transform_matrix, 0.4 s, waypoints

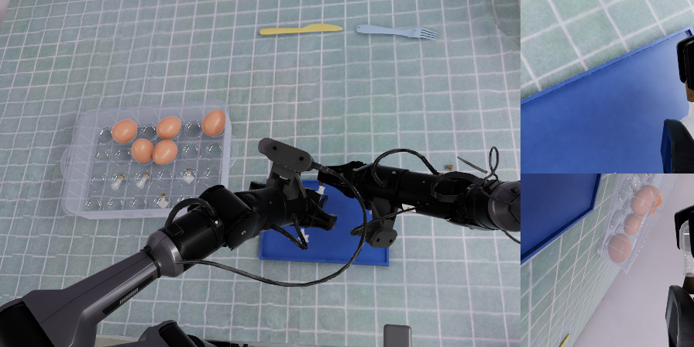R 277 75 120, 33 89 -33, -22 41 89, 7. L 244 95 109, 40 -41 -82, -47 -86 20, 18. Camera -30 7 863, 38 21 -90, 6 -98 -21
right matrix: -0.919 -0.217 0.329 0.277 0.221 0.409 0.885 0.075 -0.327 0.886 -0.328 0.120; gripper: 0.007
left matrix: 0.789 -0.470 0.395 0.244 -0.307 -0.859 -0.410 0.095 0.532 0.202 -0.822 0.109; gripper: 0.018

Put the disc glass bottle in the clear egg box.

right matrix: -0.917 -0.206 0.343 0.279 0.234 0.418 0.878 0.073 -0.324 0.885 -0.335 0.118; gripper: 0.002
left matrix: 0.806 -0.469 0.363 0.236 -0.327 -0.862 -0.388 0.099 0.494 0.194 -0.847 0.102; gripper: 0.012
